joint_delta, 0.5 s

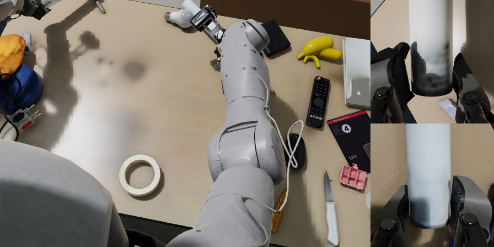R joints -33 -77 60 -33 -98 -29 26, 670 -245 34, 61 14 -78, 67 -62 42, 38. L joints 35 -67 -49 -48 76 -18 -38, 663 304 85, 64 -1 -77, -52 -74 -42, 38. Camera 36 -204 846, 40 4 -92, 16 -99 3

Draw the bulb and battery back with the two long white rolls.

R519476445521467439426462 L490467537628537484624462
